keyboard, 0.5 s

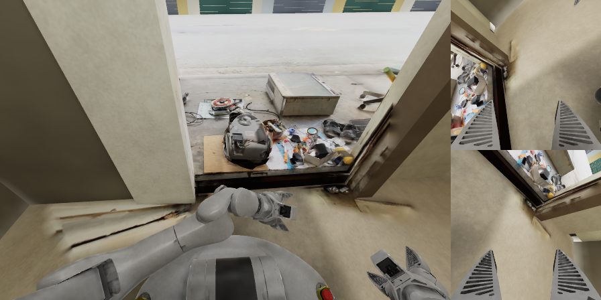R 477 602 184, 44 69 58, 68 -68 29, 119. L 232 630 367, 64 70 31, -20 55 -81, 119. Base. Camera 848, 0 65 76, 100 1 0

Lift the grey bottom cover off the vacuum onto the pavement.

L> x1 B 13 -14 2.8
